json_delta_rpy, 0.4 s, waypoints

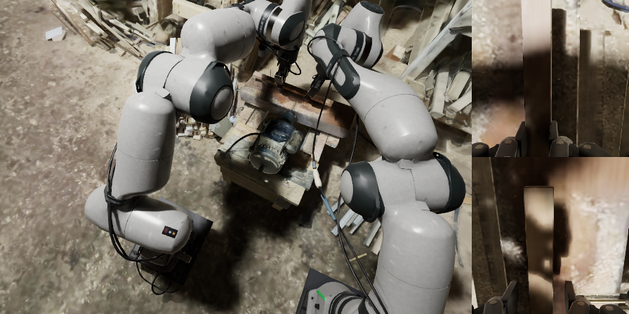R 668 41 263, -19 14 -97, -98 7 20, 48. L 674 159 247, -20 -9 -98, 98 -7 -19, 24. Camera 46 79 1093, 30 13 -95, 41 -91 0

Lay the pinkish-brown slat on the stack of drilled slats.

{"right": {"position": {"x": -3.7, "y": -30.7, "z": 61.8}, "rotation": {"roll": 0.0, "pitch": -0.3, "yaw": -0.1}, "grip": 0.70}, "left": {"position": {"x": 3.0, "y": 37.6, "z": -7.4}, "rotation": {"roll": 0.1, "pitch": 0.1, "yaw": -0.4}, "grip": 0.00}}
